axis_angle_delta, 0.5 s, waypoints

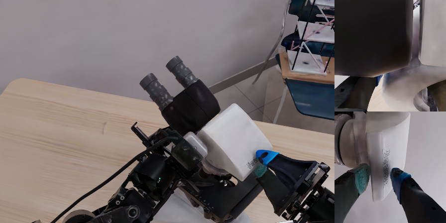R 335 -78 311, 52 85 5, -3 -5 100, 23. L 402 46 263, 95 -28 -13, -31 -79 -54, 30. Camera -4 -9 798, 63 15 -76, 23 -97 0

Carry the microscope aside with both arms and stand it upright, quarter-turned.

right position: -0.3 -1.8 -1.8; rotation: 0.59 0.47 -0.66 3.2; gripper: 0.0
left position: -0.6 -1.4 -0.6; rotation: 0.90 -0.18 -0.40 1.2; gripper: 0.0
